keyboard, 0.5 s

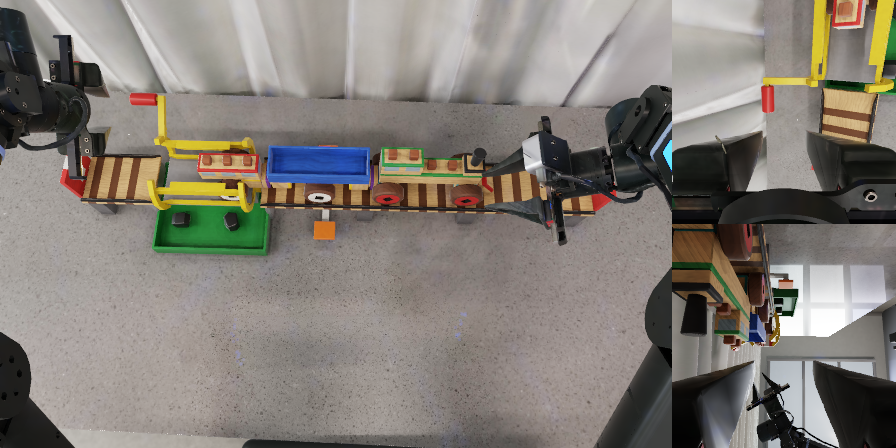R 209 627 268, -87 50 2, -2 1 -100, 46. L -325 588 371, 4 87 50, -3 50 -87, 39. Camera 845, -1 94 33, 100 1 0

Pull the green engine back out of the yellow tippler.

esc
